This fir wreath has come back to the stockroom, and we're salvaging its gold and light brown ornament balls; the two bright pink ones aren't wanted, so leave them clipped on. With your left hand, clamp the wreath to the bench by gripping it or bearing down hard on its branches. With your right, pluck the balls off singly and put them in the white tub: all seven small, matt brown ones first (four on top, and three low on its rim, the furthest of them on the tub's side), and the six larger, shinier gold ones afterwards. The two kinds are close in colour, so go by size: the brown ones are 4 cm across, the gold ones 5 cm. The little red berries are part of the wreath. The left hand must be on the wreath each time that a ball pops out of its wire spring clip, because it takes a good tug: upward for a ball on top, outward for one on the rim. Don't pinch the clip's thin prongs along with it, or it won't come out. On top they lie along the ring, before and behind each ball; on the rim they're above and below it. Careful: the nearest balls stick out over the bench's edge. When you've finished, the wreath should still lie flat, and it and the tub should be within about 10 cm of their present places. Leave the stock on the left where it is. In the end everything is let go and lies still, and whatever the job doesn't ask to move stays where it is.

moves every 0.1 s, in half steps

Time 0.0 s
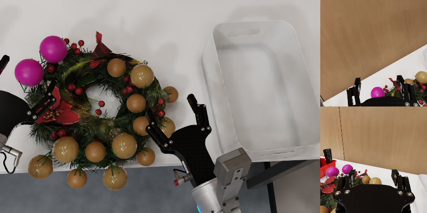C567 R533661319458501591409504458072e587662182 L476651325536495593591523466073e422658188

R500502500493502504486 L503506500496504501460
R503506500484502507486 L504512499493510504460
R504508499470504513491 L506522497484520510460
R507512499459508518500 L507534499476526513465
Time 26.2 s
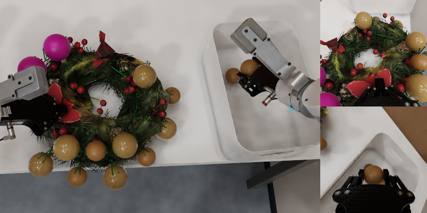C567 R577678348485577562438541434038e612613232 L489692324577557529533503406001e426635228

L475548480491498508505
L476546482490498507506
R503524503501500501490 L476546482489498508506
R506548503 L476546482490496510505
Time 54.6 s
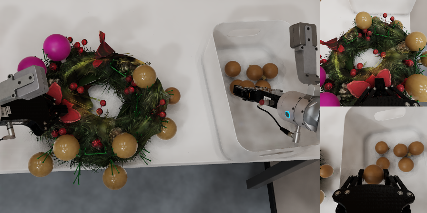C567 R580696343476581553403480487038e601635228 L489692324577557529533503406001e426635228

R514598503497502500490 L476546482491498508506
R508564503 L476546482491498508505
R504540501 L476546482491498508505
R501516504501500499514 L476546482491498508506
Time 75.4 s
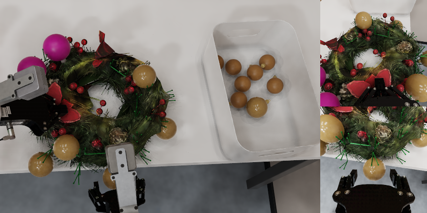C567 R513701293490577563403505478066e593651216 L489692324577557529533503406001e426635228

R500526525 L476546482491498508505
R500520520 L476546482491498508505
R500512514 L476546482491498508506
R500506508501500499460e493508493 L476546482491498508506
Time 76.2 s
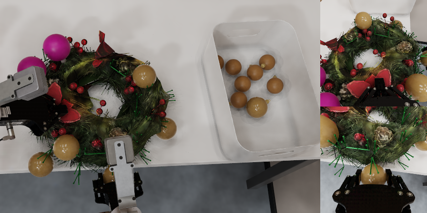C567 R513704297490576564402505479048e591653216 L489692324577557529533503406001e426635228

R501504499500500500460 L476546482490498510506
R509500483 L476546482490496510505
R514498466 L476546482491496508505
R538478453 L476546482491498508506
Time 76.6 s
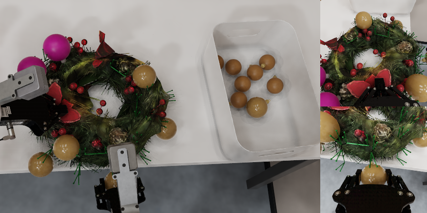C567 R514703294490576564402505478048e592653214 L489692324577557529533503406001e426635228

R558460448497504500490 L476546482491498508506
R576436497 L476546482491498508506
R583428541501504501490e550470490 L476546482491498508506
R596420571504508501490e545466497 L476546482491498508505
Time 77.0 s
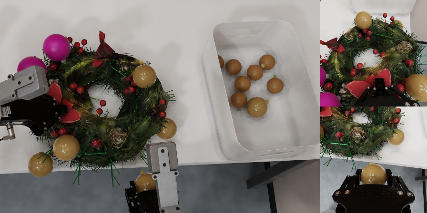C567 R528693291491578562402504480048e604648209 L489692324577557529533503406001e426635228

R593422568503508503490 L476546482491498508505
R595428575504508501490 L476546482491498508506
R596432579504508501490 L476546482491498508506
R600450587503508500490 L476546482491498508505
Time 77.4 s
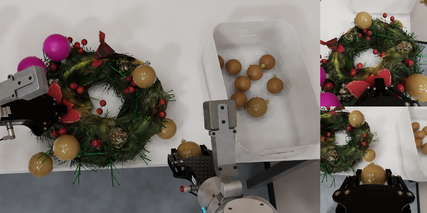C567 R545681304491578562401502484048e612639211 L489692324577557529533503406001e426635228

R600460592503508500490 L475546483491498508506
R597476595503508500490 L476546482491498508506
R596486599503508500490 L476546482491496508505
R596496599501508501490 L475546483491496508505
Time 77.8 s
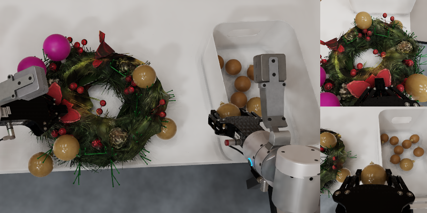C567 R564677322493577563401501487048e615633215 L489692324577557529533503406001e426635228

R595498601501508501490 L476548482490498507506
R587500594500508500490 L476546482490498507506
R580498589501508501490 L475546483491496508506
R558496567501506501490 L476546482491496508505
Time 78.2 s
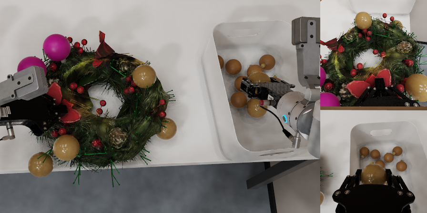C567 R583678342495577564400500492048e612629223 L489692324577557529533503406001e426635228

R539496543 L476546482491498508505
R516496521 L476546482491498508506
R506496508 L476546482491496508506
R499494504 L476546482490496510505
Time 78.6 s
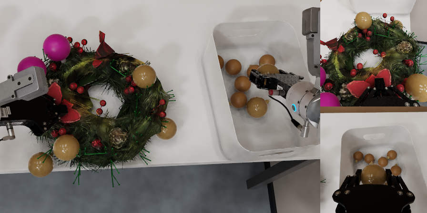C567 R586678346495577564400500493048e611627226 L489692324577557529533503406001e426635228

R499496504 L476546482489498508505
R499496504 L476546482490498507506
R499496504 L475546483491498508506
R500496503 L476546482491498508505
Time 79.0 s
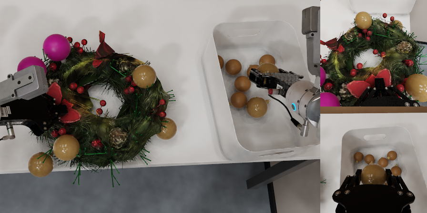C567 R586677346495577564400500493048e611627226 L489692324577557528533503406001e427635228

L476546482491498508506
L476546482491498508506
L476546482491498508505
R510520504 L475546483491496508506
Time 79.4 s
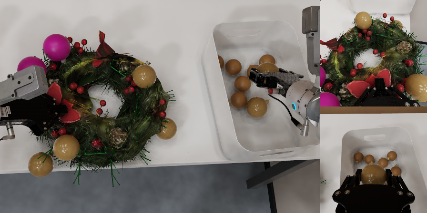C567 R586678347495576564400500493048e610627226 L489692324577557528533503406001e427635228

R518542507 L476546482491496508506
R533578510 L476548482491498508506
R540600514 L476548482491498508506
R542600511 L475546483491498508505
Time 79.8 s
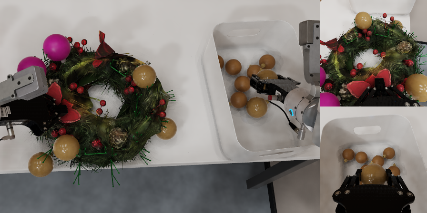C567 R591690349495576565400500493048e608628228 L489692324577557529533503406001e426635228

R538588513 L476546482491496508505
R527558510 L476546482491496508506
R516538504 L476546482491498508506
R506514503500502500514 L476546482490498507506
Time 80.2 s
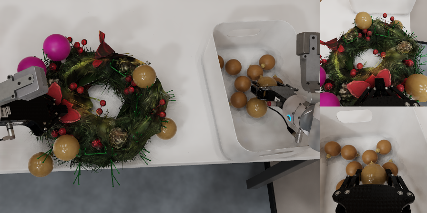C567 R597703351495576564400500493048e603630231 L489692324577557529533503406001e426635228

R503506500500502500513 L476546482490498507506
R499502499500500500511 L476546482490496510505
L475546483491496508505
L476546482491498508506
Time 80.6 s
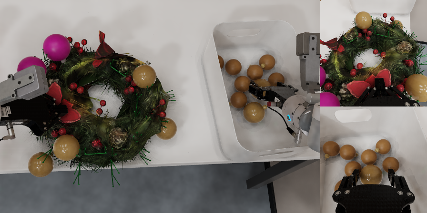C567 R597703352496576565400500494059e603630231 L489692324577557529533503406001e426635228

L476546482491498508506
L476546482491498508506
R496478499500502503500 L476546482491498508506
R493458496 L476546482491498508506
